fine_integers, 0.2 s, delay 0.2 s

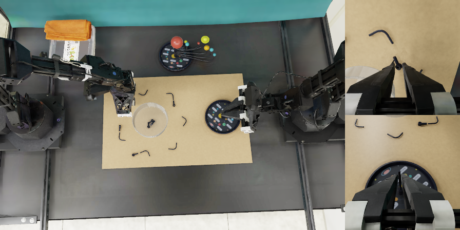R 6 -178 53, 2 86 -51, 100 -3 -1, 1. L 66 148 35, 0 -1 -100, 100 -3 0, 9. Camera -303 -6 1066, 29 0 -96, -3 -100 -1
637,-17784,5328,-16180,-15620,-9125,68,6556,14814,3479,22532,21813,-147,874

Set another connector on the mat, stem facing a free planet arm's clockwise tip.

638,-17788,5328,-16201,-15627,-9111,0,6355,15440,1771,22329,22052,-122,200
